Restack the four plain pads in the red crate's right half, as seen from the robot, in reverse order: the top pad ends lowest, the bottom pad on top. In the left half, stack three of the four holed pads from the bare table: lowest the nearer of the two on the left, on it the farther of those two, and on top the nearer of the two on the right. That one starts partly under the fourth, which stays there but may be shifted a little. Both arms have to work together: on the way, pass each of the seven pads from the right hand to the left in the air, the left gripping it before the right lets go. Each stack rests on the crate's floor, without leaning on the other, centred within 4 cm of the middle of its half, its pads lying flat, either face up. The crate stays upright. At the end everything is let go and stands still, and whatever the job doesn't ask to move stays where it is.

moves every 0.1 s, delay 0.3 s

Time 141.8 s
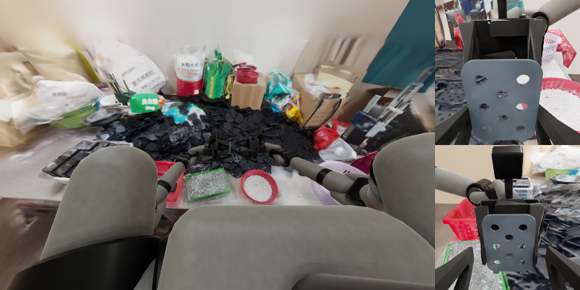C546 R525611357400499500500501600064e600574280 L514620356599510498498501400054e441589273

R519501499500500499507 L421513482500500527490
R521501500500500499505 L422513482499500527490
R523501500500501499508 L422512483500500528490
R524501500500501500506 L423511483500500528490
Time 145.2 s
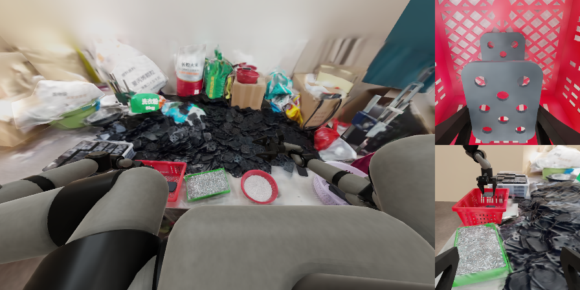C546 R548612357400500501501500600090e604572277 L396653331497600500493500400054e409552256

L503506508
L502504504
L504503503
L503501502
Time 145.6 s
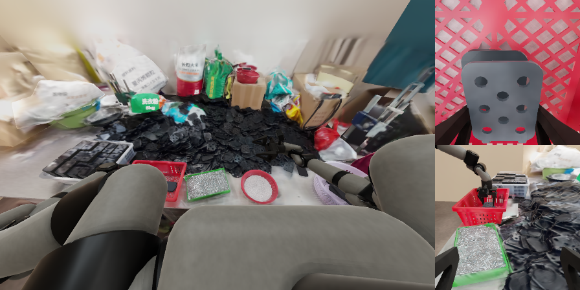C546 R548612357400500501501500600090e604572277 L397661332499600501494501400054e412565255

L503500501
L503499501
L503499501
L503499501
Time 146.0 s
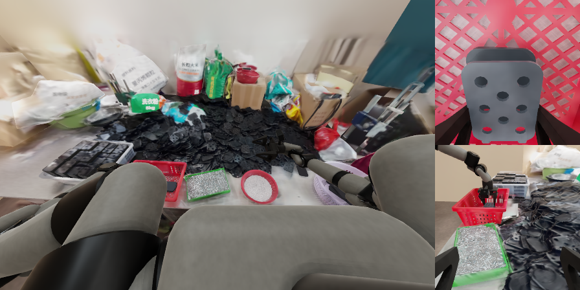C546 R548612357400500501501500600090e604572277 L397662332499600502495502400054e413566255

L503500500
L502500500
hold
hold
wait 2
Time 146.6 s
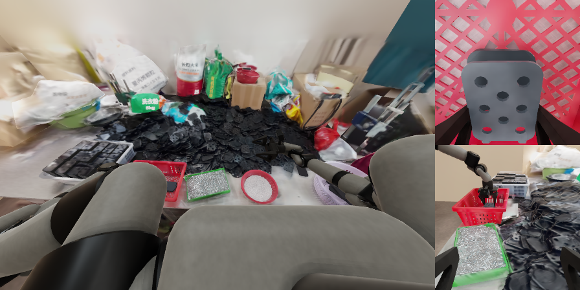C546 R548612357400500501501500600090e604572277 L397662332499600501494501400054e413566255

L500500500500500501514
L500500500500500501510
L500500500500500500508
hold
hold
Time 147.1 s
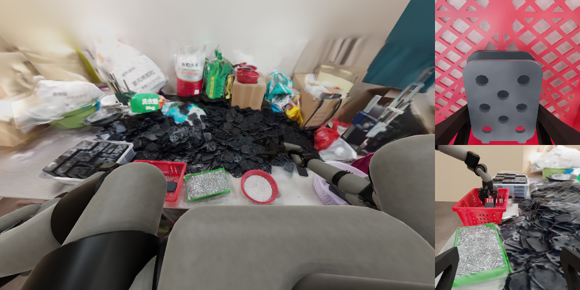C546 R548612357400500501501500600090e604572277 L397662332499600501494501400063e413566255

hold
L500496500
L500493500
L499482500
L498472498
L496455499
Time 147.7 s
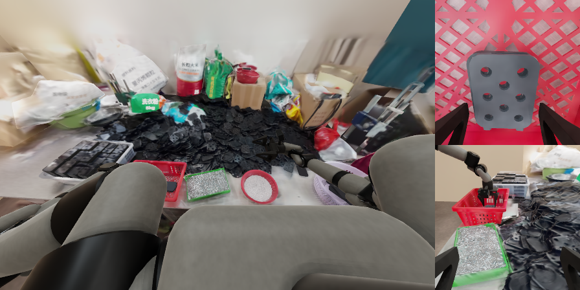C546 R548612357400500501501500600090e604572277 L398662333500600501494501400063e412563255

L494442500
L501433499499501495511
L507430497498501487511
L513435498499500482519
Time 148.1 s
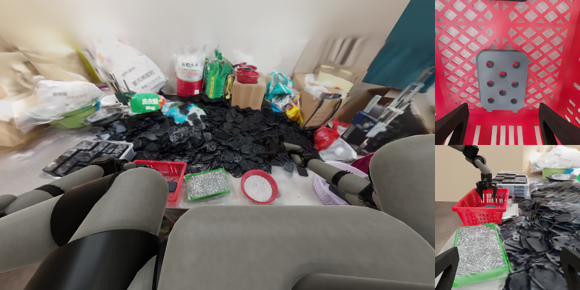C546 R548612357400500501501500600090e604572277 L400647332503600501495501400063e409548256

L514440505501499482513
L510460503500500487512
L506475501500500491506
L502488500500499496500
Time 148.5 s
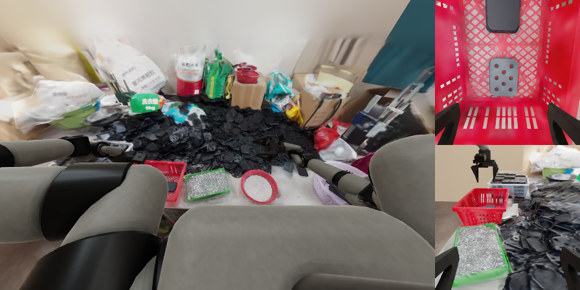C546 R548612357400500501501500600090e604572277 L407622331527596499495501400085e409523261

L499496499
L499498500
hold
hold
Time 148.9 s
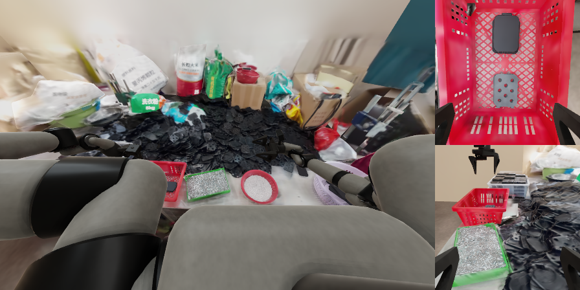C546 R548612357400500501501500600090e604572277 L408616331534594499495501400089e410520261

L499498500
hold
hold
hold
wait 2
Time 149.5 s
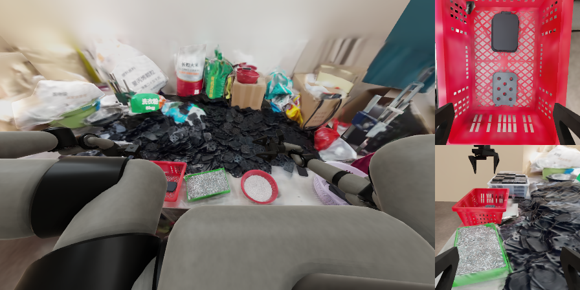C546 R548612357400500501501500600090e604572277 L408616331533594499495500400089e410519261

hold
hold
hold
hold
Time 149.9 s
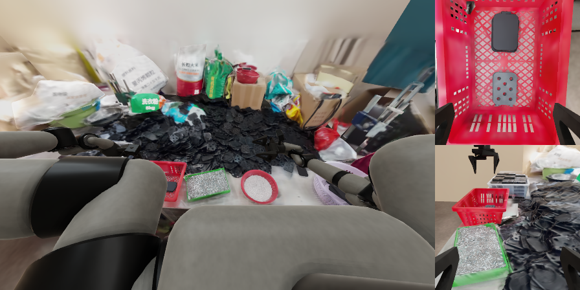C546 R548612357400500501501500600090e604572277 L408616331534594499495500400089e410519261

hold
hold
hold
hold
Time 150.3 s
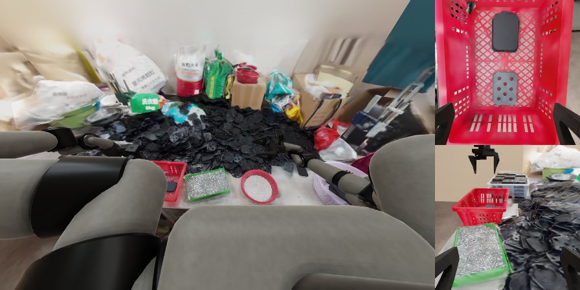C546 R548612357400500501501500600090e604572277 L408616331534594499495501400089e410519261

hold
hold
hold
hold
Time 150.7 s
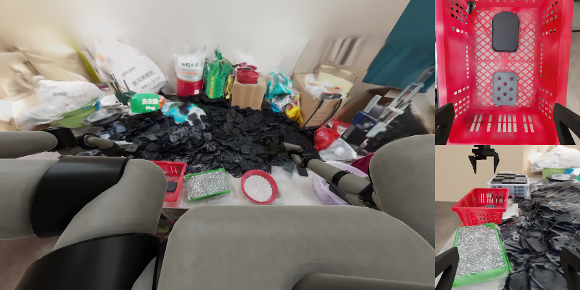C546 R548612357400500501501500600090e604572277 L408616331534594499495500400089e410519261

done
